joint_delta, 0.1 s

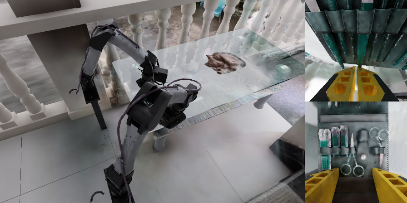R joints 26 123 87 -48 -25 -76, 345 -58 16, -11 43 -90, 97 25 0, 61. L joints -33 118 80 -61 -18 41, 311 174 13, 3 36 -93, -96 -24 -13, 0. Camera 39 -555 791, 26 59 -76, 92 -40 0

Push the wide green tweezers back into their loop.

R500508503496504499499 L522466478506542530500
